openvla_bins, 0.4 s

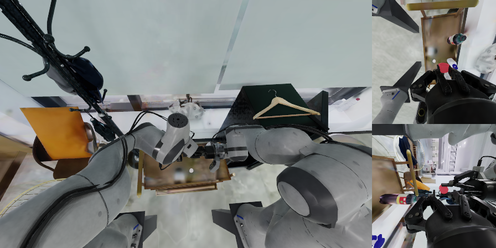R -8 166 748, -100 4 -7, 4 -51 -86, 58. L -40 164 741, -4 52 85, -8 -85 52, 30. Camera 1737, 4 -51 -86

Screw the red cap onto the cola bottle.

118 128 128 128 128 128 172 128 128 128 128 128 128 1
